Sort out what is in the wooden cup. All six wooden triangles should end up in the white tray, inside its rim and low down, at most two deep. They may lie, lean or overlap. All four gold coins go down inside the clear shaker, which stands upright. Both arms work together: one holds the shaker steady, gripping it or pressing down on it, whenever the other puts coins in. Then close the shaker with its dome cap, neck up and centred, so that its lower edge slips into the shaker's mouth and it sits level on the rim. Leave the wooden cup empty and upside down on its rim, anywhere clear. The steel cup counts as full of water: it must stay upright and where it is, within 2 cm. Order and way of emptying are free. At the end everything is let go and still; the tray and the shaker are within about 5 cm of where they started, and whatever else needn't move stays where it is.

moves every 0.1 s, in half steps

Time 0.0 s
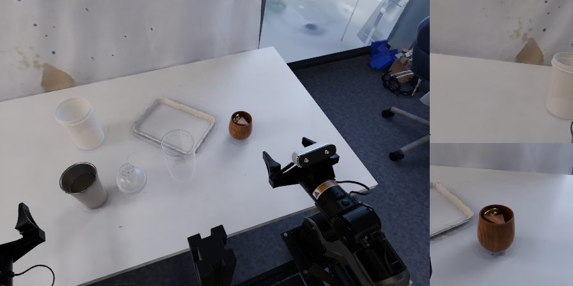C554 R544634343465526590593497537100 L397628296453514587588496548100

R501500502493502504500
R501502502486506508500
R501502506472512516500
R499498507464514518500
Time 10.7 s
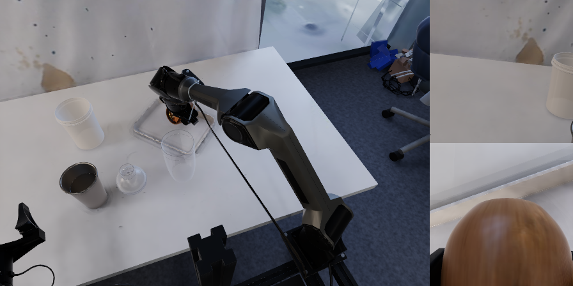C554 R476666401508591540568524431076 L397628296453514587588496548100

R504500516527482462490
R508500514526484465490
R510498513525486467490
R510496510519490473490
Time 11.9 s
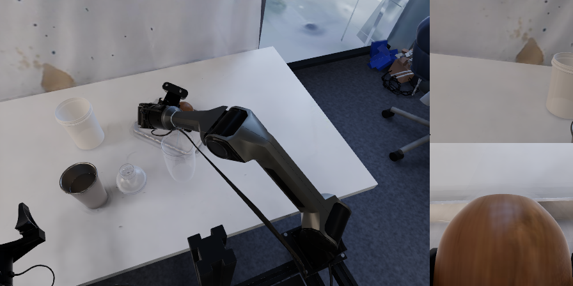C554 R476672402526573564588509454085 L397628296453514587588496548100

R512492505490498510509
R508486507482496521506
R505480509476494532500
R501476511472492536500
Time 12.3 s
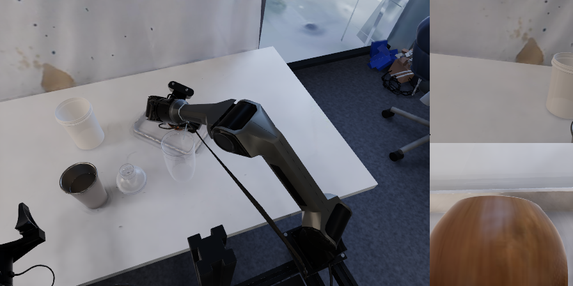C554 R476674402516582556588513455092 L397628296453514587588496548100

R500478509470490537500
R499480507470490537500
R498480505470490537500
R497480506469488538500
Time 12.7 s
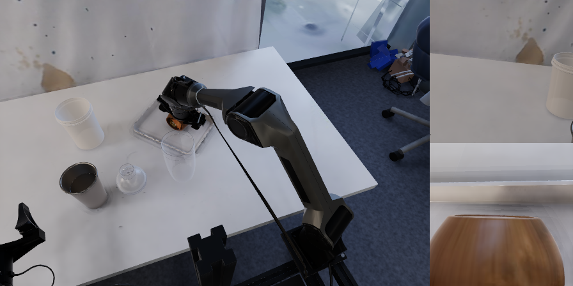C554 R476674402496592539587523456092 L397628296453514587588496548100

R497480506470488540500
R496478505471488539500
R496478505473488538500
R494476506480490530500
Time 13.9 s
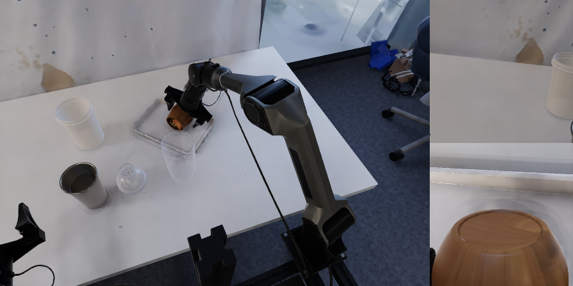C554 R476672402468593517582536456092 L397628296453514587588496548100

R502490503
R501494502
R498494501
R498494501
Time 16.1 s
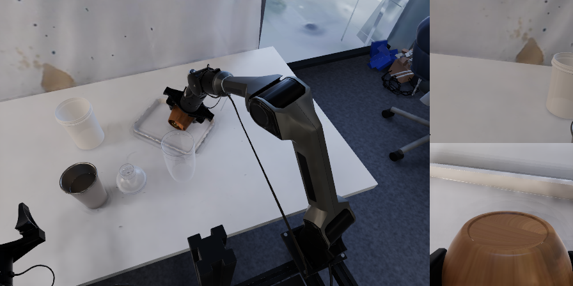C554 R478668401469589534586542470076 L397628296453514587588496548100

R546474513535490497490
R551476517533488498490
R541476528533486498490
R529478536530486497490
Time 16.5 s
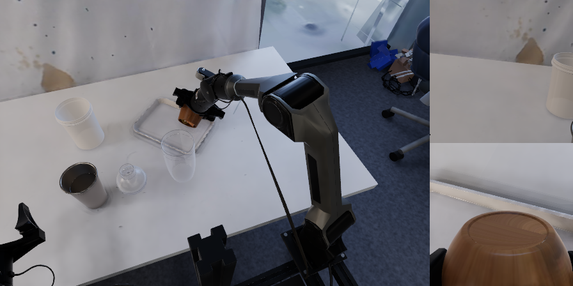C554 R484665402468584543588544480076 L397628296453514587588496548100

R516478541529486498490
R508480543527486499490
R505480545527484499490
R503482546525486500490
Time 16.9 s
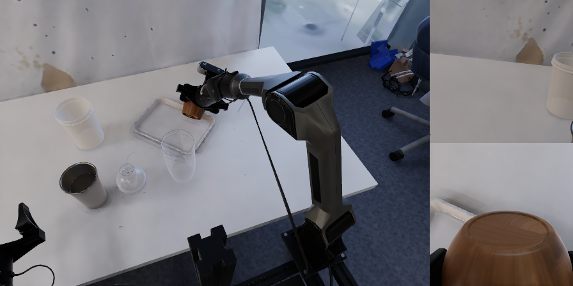C554 R487662409465578552590544494076 L397628296453514587588496548100

R494486542523488501490
R484488541523488501490
R467488535523488501490
R456484532526486501490
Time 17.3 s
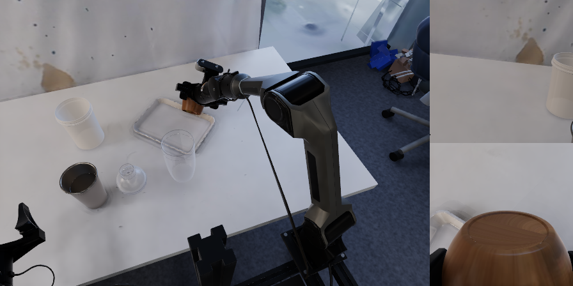C554 R485662414462573556590544504076 L397628296453514587588496548100

R447484528526486501490
R442484523525484500490
R438482521524484502490
R438482521526484501490
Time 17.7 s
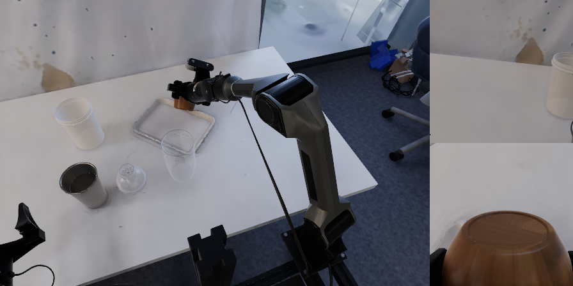C554 R477661416457568560589543515076 L397628296453514587588496548100

R440482520526484501490
R440482520526484501490
R442482519526484501490
R439480518528484500490
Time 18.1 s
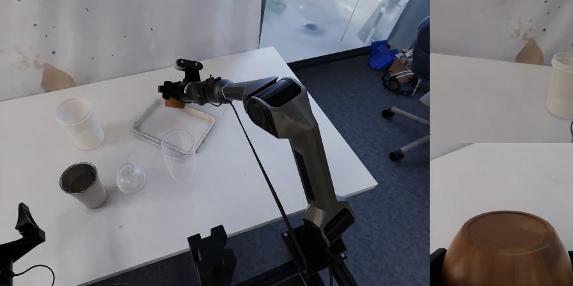C554 R469661419453562563588541526076 L397628296453514587588496548100

R440480515526484501490 L506498506500504500500
R441480513526484501490 L511498512497510499500
R446480503526484501490 L528494530496522500500
R451480495527482503490 L542488545496532500500
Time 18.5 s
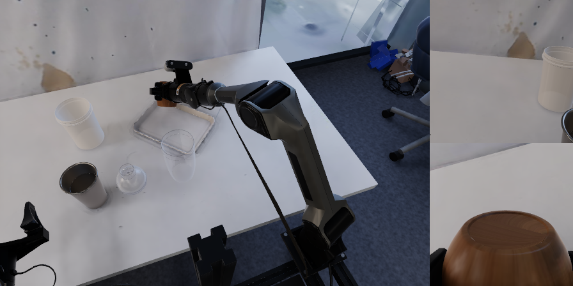C554 R461660420448556565585537536076 L400629298460517590591497541100

R459480484527482503490 L555480556496538500500
R463482475527482503490 L563476559495542503500
R468488467525480504490 L572478558495544503500
R471490464525480504490 L577482555495544503500
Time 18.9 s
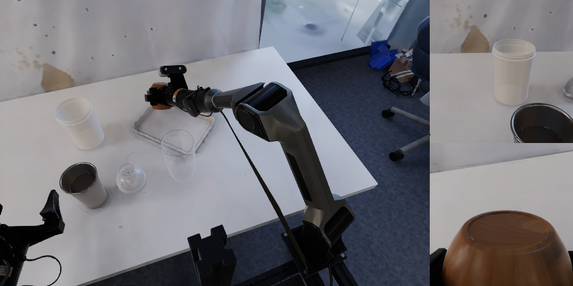C554 R457660416442548566581533548076 L410628307482522596598498519100

R476484474519484505490 L554486539499530503500
R486482471520482507490 L555490533499528503500
R494480469521480509490 L565492535498532501500
R496480472518482508490 L556492530498528501500
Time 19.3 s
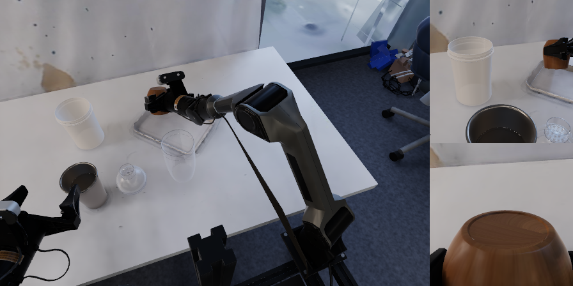C554 R455660411436542564576529558076 L419628312499525597600499501100

R506480474521480509490 L562492529498530501500
R517480472523478512490 L571496529498532501500
R517480477520480512490 L566496523498530501500
R518480474520478512490 L568498519500528500500
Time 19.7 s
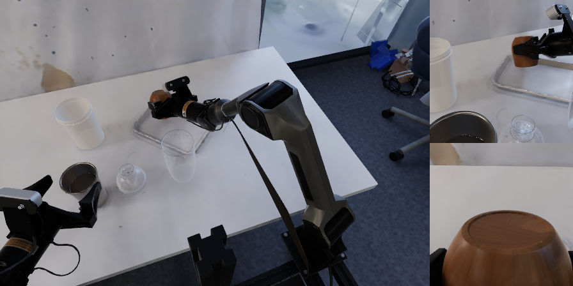C554 R458660408428535560569525568076 L429629316514528595599500485100

R516480475520476512490 L567498517499528498500
R516478475519478513490 L562498516499526498500
R518476487519480513490 L551496513499522498500
R523476496518482511490 L543496508499518498500
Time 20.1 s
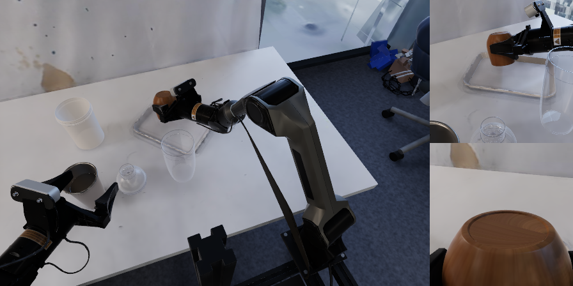C554 R462658406421527555561521577076 L438630318526530592596500473100

R517478502514488508490 L531496506501512497500
R515484506510490506490 L519494505502508499500
R512490505507492505490 L510494506
R510490506506494506490 L506494503
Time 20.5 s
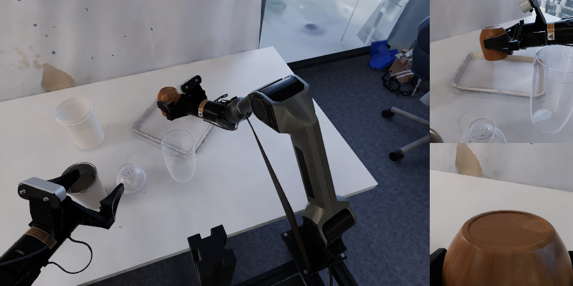C554 R465656407419524553558517580076 L440630318530530591595500469100

R508488507506494506490 L505494504
R507488508504494507490 L505494504
R505486509506494506490 L504494503
R506484510507494508490 L501496502
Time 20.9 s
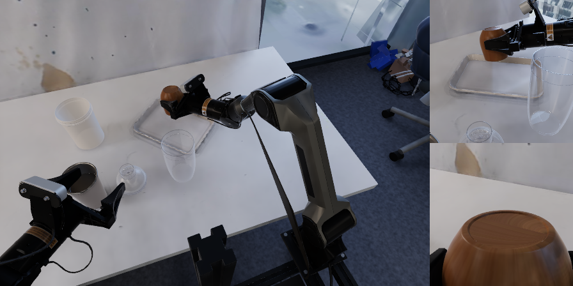C554 R467657409418523552556516581076 L441629318531529591595500468100

R501484506507494508490
R499486503504496507490
R496488500502496508490
R495488498501496506490
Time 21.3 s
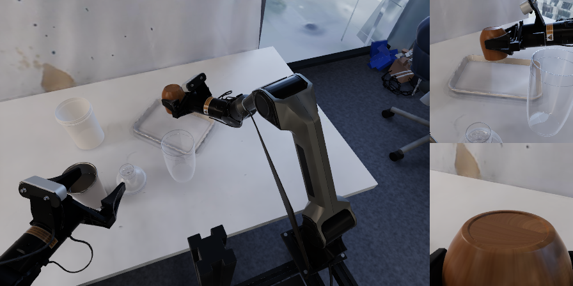C554 R468656410418522552556515582076 L441629318531529590595499468100

R495488498501496506490
R495488498503496505490
R496490497503498505490
R497492499
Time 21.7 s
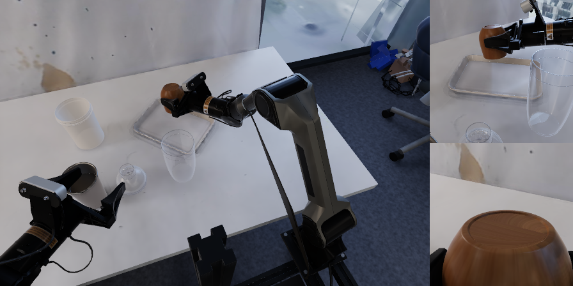C554 R467655410416520551554516583076 L441629318531529590595499468100

hold
hold
hold
hold
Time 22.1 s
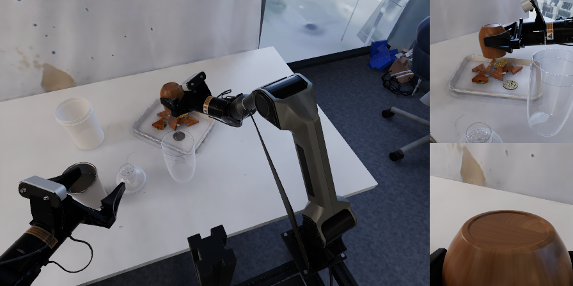C554 R467654410416519551554516583076 L441629318531529591595499468100

hold
hold
hold
hold
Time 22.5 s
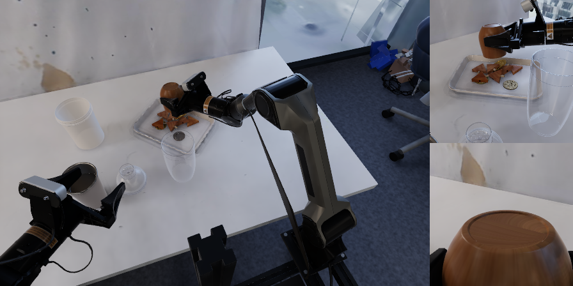C554 R467654410416519551554516583076 L441629318531529591595499468100

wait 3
R507502505500506500490 L511502508499502498500
R514500508502512499490 L519506514497506499500
R527500519506524499490 L539516529496510500500
R539500524510532497490 L556522539495516498500
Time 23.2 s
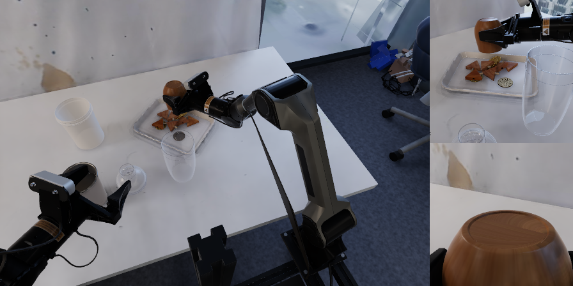C554 R470654413421518558561515578076 L445631322534532588593499465100

R530496517510526497490 L547516531497512499500
R534492520512528498490 L548520533497512499500
R539488524512530498490 L554532534496512500500
R534488520512526498490 L548528533497510499500
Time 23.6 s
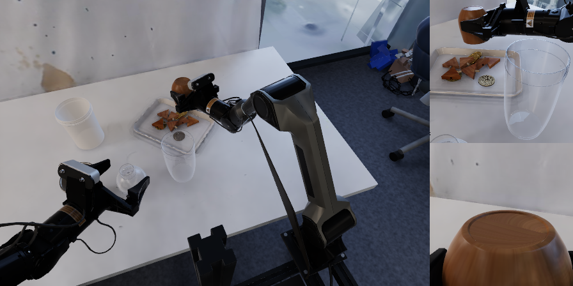C554 R476655417432516572574511567076 L453637327540536584591498458100

R545492527512526498490 L547536531498510501500
R555496536512526498490 L547540531498508501500
R557500537512524498490 L546540529497508502500
R567510542510524497490 L541540525499506503500
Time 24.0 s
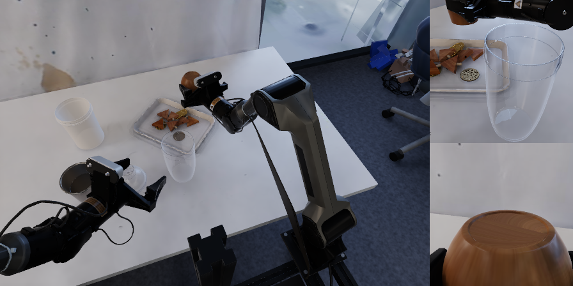C554 R484654423443512582582506556076 L461644332544539581588497453100

R573514548510524497490 L538542522499506503500
R575514552510524497490 L539546520500506504500
R554506539508518498490 L527532515
R552504540511518499490 L519520510
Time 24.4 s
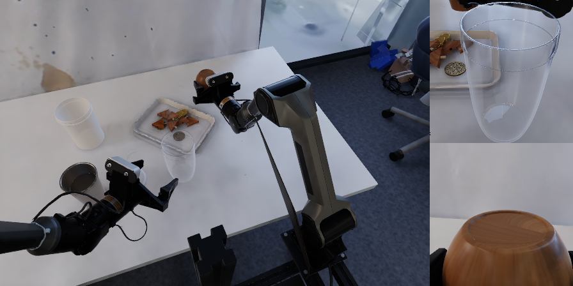C554 R495657431455510588589504545076 L466652336546541579587498450100

R556504542511518499490 L513514507501502502500
R561508548512520498490 L514516504
R547504535508514498490 L510510501
R539512529508510498490 L507504501
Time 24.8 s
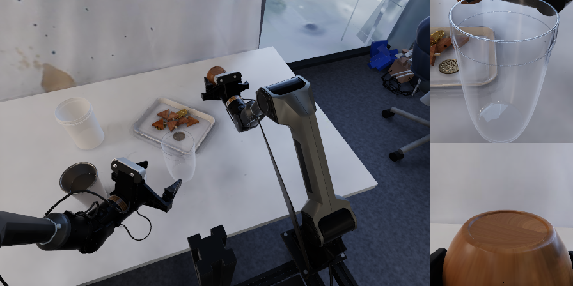C554 R504660437463507593593502536076 L468654336546541578586499449100

R530516525506506499490
R527520524506504499490
R524518519505504497490
R517516514
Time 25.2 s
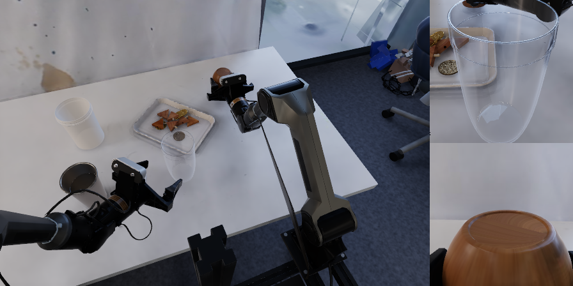C554 R509664441467506594594502533076 L468654337546541578586499449100

R508512509
R504510507
R503508505
R500508504
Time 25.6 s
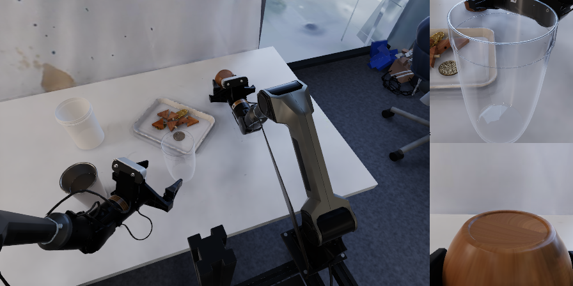C554 R511667442468506595595502532076 L468654337546541579586499450100

R499504503
R497504502
R496508500
R497508499
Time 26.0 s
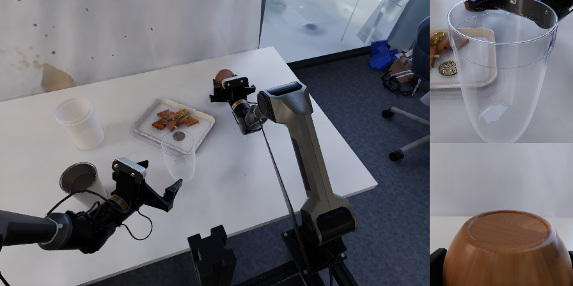C554 R511667443468504595595501532076 L468654337546541579586499450100

R496508497
R496508497
R496508497
R496508497
R496508497
R496508497
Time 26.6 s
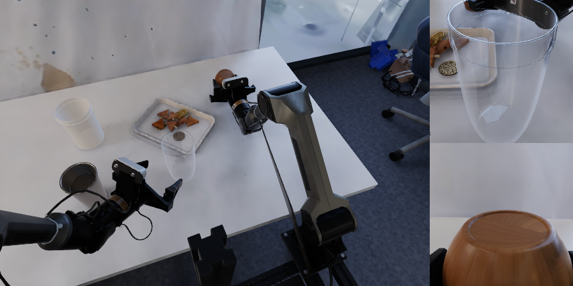C554 R511667443468504595595501532076 L468654337546541579586499450100

R496508497
R498508497
R499506498
R499506498
R499506498
R499506498
R499506498
R499506498
R499506498
R499504498
R499504498
R499504498
R499504498
R499504498
R499504498
R499504498
R499504498
hold
R499504498498500501525 L502506503500496500500
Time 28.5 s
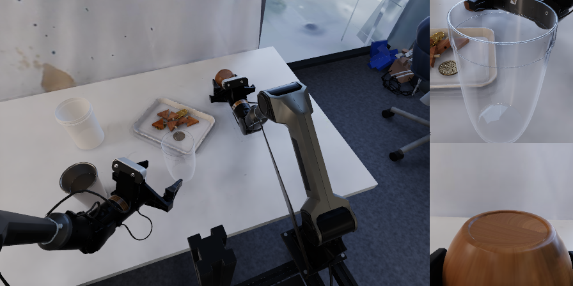C554 R511668443467504594594500533079 L468654336546541579586499450100

R499504498498500501525 L507512508502494499500
R502492495497498499518 L516526521505486497500
R503470494498494497500 L523538533507478496500
R506442485493488492500 L526538543509478495500
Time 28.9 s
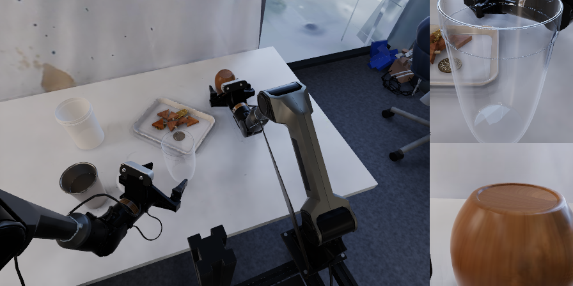C554 R510671440465510593593499536099 L471659339541539582590499456100

R510420481490484490500 L524534546509480495500
R510408476486486483500 L518530545506488499500
R503406473482486480500 L517528543504494500500
R490412466482492476500 L517528543
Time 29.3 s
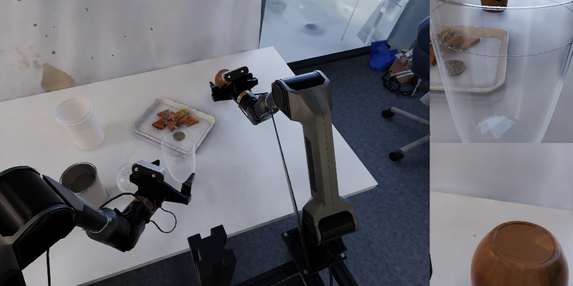C554 R510660436458525588589493544099 L474664345536536586592499462100

R481420462480496472500 L517528543
R473432451479498471500 L516526541
R466440439479496471500 L514526541
R467452429478494473500 L511522533
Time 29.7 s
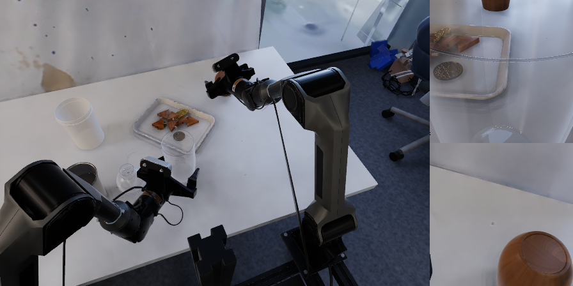C554 R505651427461543581585483550099 L477668351535535587593500463100

R469460424477494479500 L508518523
R478468441483496486500 L506512515
R480470440482494489500 L503508510
R479470434481492490500 L502506508
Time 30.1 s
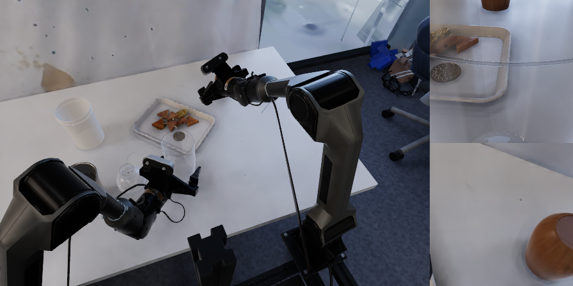C554 R501649416464558573580480556099 L477669353535535587593500463100

R480470440484492493500 L501506506
R475468436483488494500 L503506505
R472470429479484496500 L503508505
R476470438482484496500 L502508503
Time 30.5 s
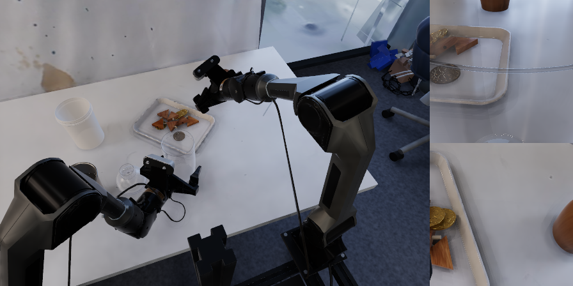C554 R498648404463570562574482564099 L478669353535535587593500462100

R472466438480480502500 L501506502498500501472
R470464443483478503500 L500504500498500501472
R473462451486480503500 L500502500500500500484
R473460460490480506500 L499502498500500500491
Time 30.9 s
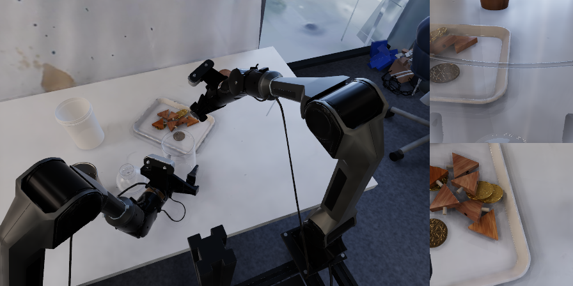C554 R494647393459578547565490575099 L478670354535535587593500462082

R477462467491484508500 L499502498500500500491
R478462473492484507500 L500500500500500500491
R482462480495488507500 L500502500
R486462487498490505500 L499502498
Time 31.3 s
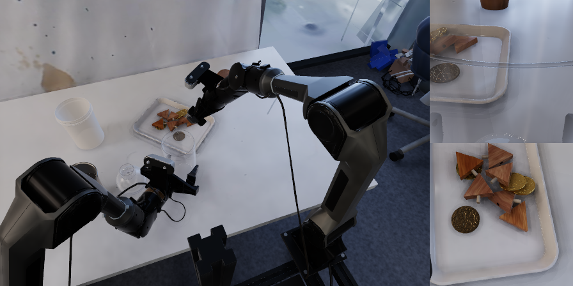C554 R492646387455581536558496581099 L478670354535535587593500462082

R489464497501496506500
R490464499502496508500
R490464499500496509500
R488464495500494509500
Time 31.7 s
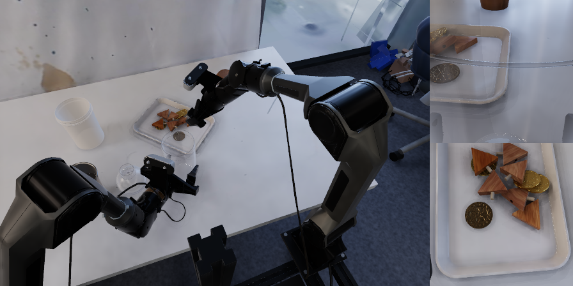C554 R491646384453582532554499584099 L478670354535535587593500462082

R489464497500494509500
R493464504502498508500
R496466509504500507500
R496466514507502508500
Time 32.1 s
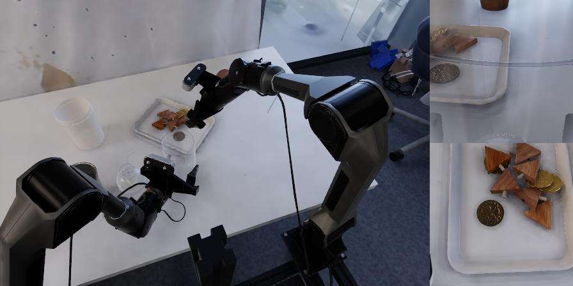C554 R490646383451583528551501586099 L478670354535535587593500462082

R497466515507504508500
R497468515507504508500
R497468515507504508500
R498472513506504506500
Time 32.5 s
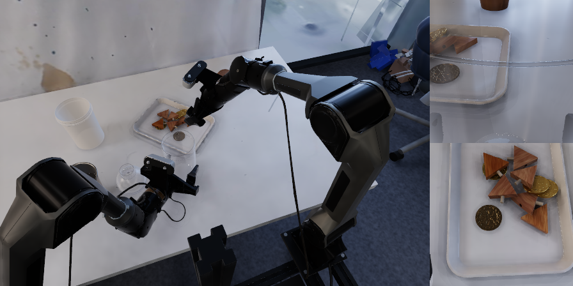C554 R490644383450582529551501586099 L478670354535535587593500462082

R498482508505502504500
R500492504
R500498504
hold
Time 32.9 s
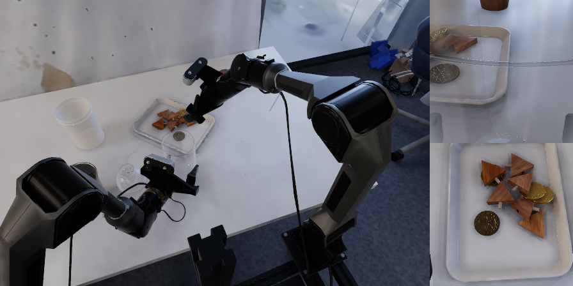C554 R490642384449580531552501585099 L478670354535535587593500462082

hold
hold
R494498501498504497500
R485494502494506494500
R466490501488514486500
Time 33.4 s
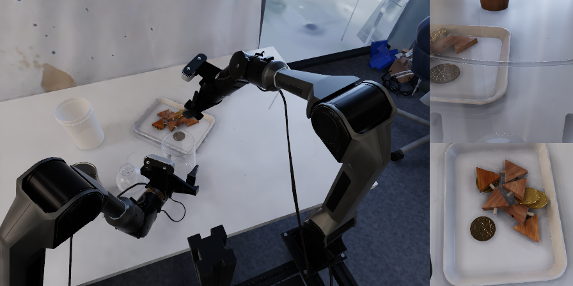C554 R488639386450580533555500584099 L478670354535535587593500462082

R454494496480520477500
R444498490474524471500
R444500490472528467500
R456520490473526469494
